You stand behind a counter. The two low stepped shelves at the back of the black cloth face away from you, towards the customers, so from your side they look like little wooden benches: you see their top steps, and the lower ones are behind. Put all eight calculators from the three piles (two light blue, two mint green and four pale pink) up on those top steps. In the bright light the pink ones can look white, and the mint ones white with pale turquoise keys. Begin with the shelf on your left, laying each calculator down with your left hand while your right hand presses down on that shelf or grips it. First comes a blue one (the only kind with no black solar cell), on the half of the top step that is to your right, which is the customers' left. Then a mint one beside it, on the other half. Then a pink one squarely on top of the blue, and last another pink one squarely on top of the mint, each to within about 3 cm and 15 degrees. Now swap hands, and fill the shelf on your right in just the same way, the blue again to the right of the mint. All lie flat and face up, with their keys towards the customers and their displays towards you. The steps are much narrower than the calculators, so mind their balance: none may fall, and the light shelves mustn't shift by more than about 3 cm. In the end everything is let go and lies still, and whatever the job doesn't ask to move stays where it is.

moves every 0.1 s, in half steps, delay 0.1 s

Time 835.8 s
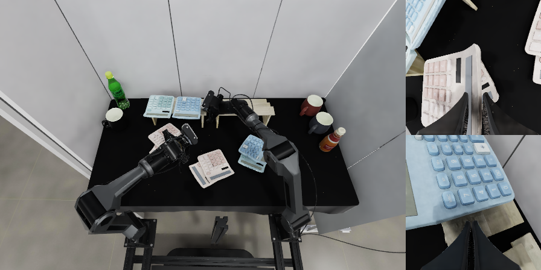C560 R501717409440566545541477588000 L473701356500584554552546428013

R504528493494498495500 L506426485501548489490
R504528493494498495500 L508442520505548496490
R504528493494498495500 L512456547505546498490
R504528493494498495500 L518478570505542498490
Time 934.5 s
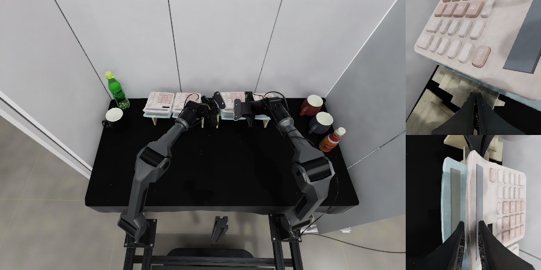C560 R541703397465580550498447584013 L516715409542575552542534416000

R502518496 L496518495
R502512496 L496518495
R502510496 L496518495
R501508498 L496518495
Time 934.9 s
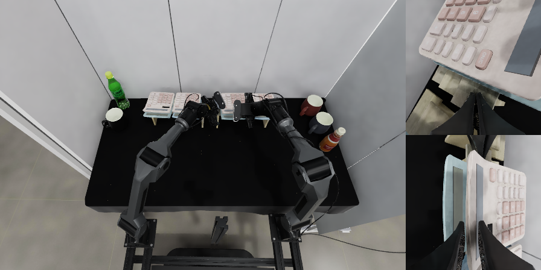C560 R541704397465580549498447585013 L516715409542575552542534416000

R501508498498500499514 L496518495
R502508496498500499509 L496518495
R502508496498500499506 L496518495
R501508494 L496518495
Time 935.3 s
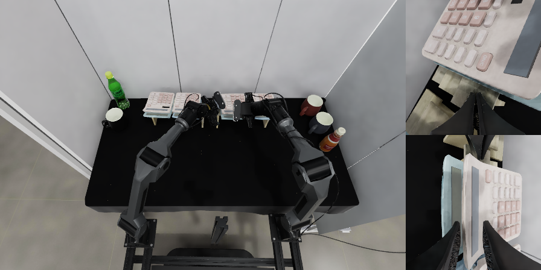C560 R541704397465579550498446584022 L516715409542575552542534416000

R501506494 L496518495
R500504496 L496518495
R502498496498500499505 L496518495
R504494497498500499505 L496518495
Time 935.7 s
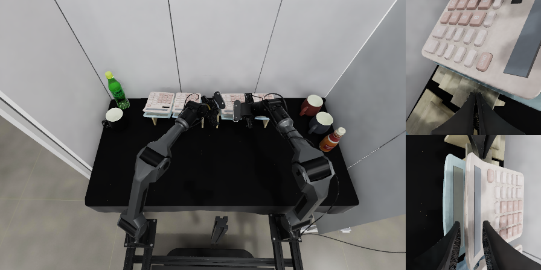C560 R541705397465579550498446584023 L516715409542575552542534416000

R504494497 L496518495
R504494497 L496518495
R501492498 L496518495
R500492500 L496518495
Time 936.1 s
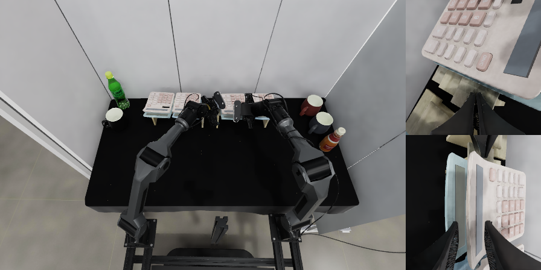C560 R541705396465580549498447585026 L516715409542575552542534416000

R500492500 L496518495
R500492500 L496518495
R500494500 L497518496
L496518495
L496518495
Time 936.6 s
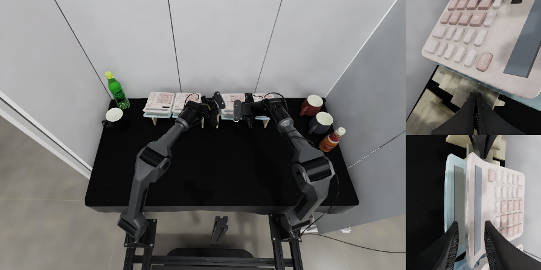C560 R541704396465580549498447585026 L516715409542575552542534416000

L496518495
L496518495
R506486492 L498498499
R511474483 L501478503
R513466466 L490454488
R513464453 L481434472
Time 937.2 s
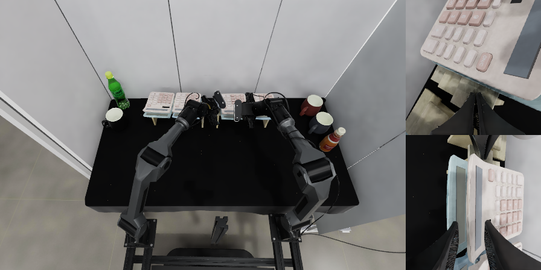C560 R542701394465580549498447585026 L516716408541578548541532414000

R510474454 L481428472
R505484446498500499534 L478416460506498496500
R501490442498500499534 L479414453510498494500
R497492440497498501520 L481418450512498495500
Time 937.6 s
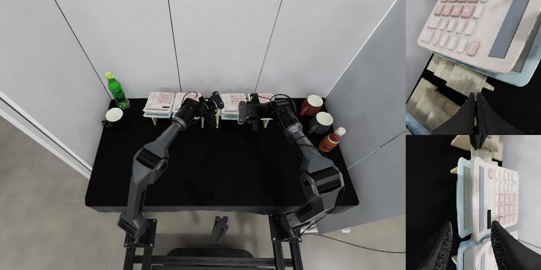C560 R544695386465579550499446584057 L511710400539580545541529413000

R496494446 L489424456512498495500
R497498462 L498432474514498494500
R496500469 L498436481513498493540
R496502473 L498440486513500493540
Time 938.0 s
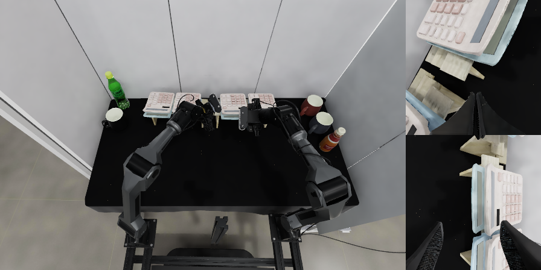C560 R544693380465579550499446584059 L509706393538581545541529413011

R498504474 L498440486513500493540
R498504477 L500442487513500493529
R498504479 L501444489513500493515
R497504480 L503444490513498493505
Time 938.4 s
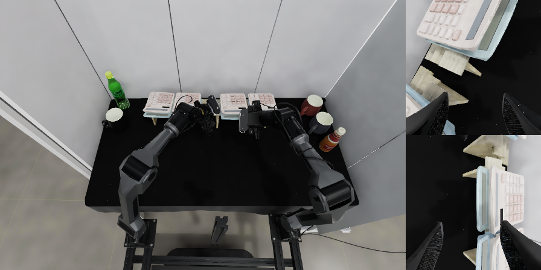C560 R544692377465579550499446584059 L508704390539581545540529413060

R497504480 L502446492513498493500
R498504481 L502446492513498493500
R498506486 L502448496513500493500
R498508490 L504450500513500493500
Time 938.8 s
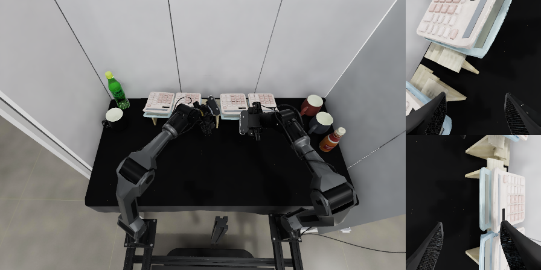C560 R544691375465579550499446584059 L507702388539580545541529413060

R497508492 L504454505513500493500
R496508494 L504456505513500493500
R496508494 L506456505513500493500
R498508495 L505454507514500494500
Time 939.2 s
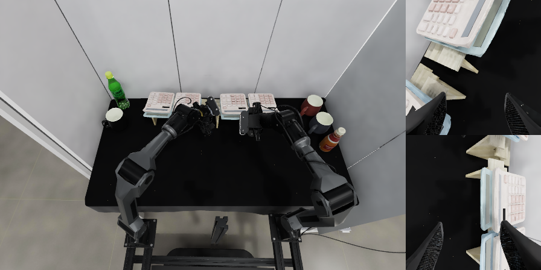C560 R544692374465579550499446584059 L507702387539580545541529413060

R500506496 L505458507512500495500
R499504497 L506470505509500496500
L503482504
L501492503
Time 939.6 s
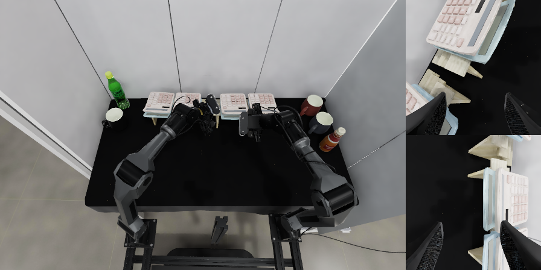C560 R544692374465580549498447585059 L508697388541577549541532415060

hold
hold
hold
hold
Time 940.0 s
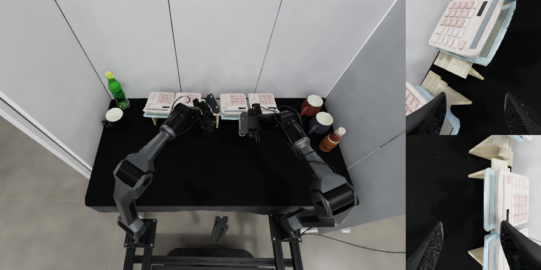C560 R543693373465580549498447585059 L508696388541577550541533415060

hold
hold
hold
hold
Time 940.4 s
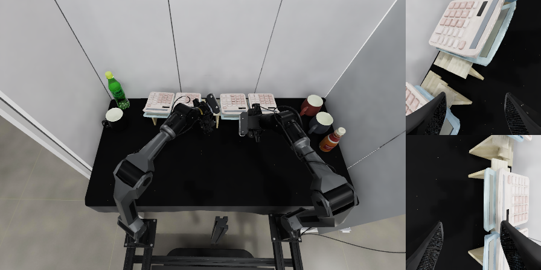C560 R543693373465580549498447585059 L508696388541577550541533415060

hold
hold
hold
hold
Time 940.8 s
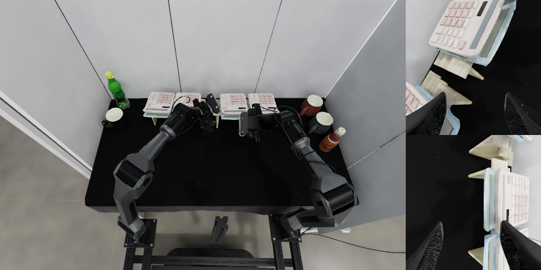C560 R543693373465580549498447585059 L508696388541577550541533415060

hold
hold
hold
hold
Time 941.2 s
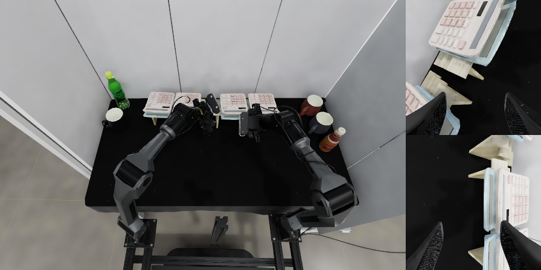C560 R543693373465580549498447585059 L508696388541577550541533415060

done
